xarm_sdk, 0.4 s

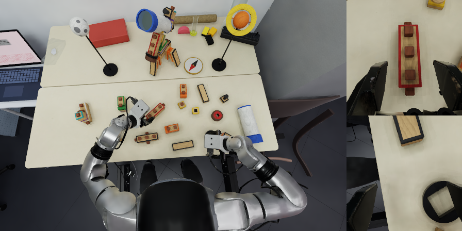R 181 -153 41, 6 50 -87, 99 -13 -1, 77. L 328 97 68, 47 -52 -71, -74 -67 0, 51. Camera 138 0 703, 27 -1 -96, -5 -100 0
right.set_servo_cartesian([180.8, -152.7, 41.5, -179.2, -29.9, 81.9])
right.set_gripper_position(797)
left.set_servo_cartesian([327.8, 96.9, 67.8, -179.9, -44.9, -48.2])
left.set_gripper_position(533)

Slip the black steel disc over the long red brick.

right.set_servo_cartesian([206.2, -171.3, 46.4, -180.0, -21.2, 82.5])
right.set_gripper_position(793)
left.set_servo_cartesian([327.8, 96.9, 67.9, -179.9, -44.9, -48.2])
left.set_gripper_position(539)
